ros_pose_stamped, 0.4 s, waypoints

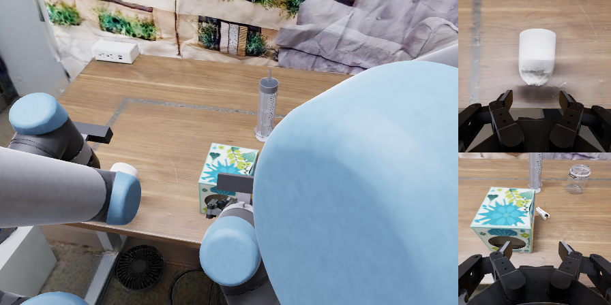R 332 48 115, 76 1 -65, 1 -100 0, 72. L 341 379 73, 24 0 -97, -3 -100 -1, 70. Camera -119 0 713, 70 13 -70, 18 -98 -1
right_pose: {position: {x: 0.3317, y: 0.0481, z: 0.1154}, orientation: {x: -0.909, y: -0.007, z: -0.416, w: 0.001}}
right_gripper: {position: 0.0718}
left_pose: {position: {x: 0.3405, y: 0.3791, z: 0.0725}, orientation: {x: -0.992, y: 0.014, z: -0.122, w: 0.001}}
left_gripper: {position: 0.0701}

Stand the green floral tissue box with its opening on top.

right_pose: {position: {x: 0.3286, y: 0.0677, z: 0.0897}, orientation: {x: -0.898, y: 0.020, z: -0.439, w: -0.013}}
right_gripper: {position: 0.0717}
left_pose: {position: {x: 0.3404, y: 0.3791, z: 0.0727}, orientation: {x: -0.993, y: 0.015, z: -0.121, w: 0.001}}
left_gripper: {position: 0.0703}
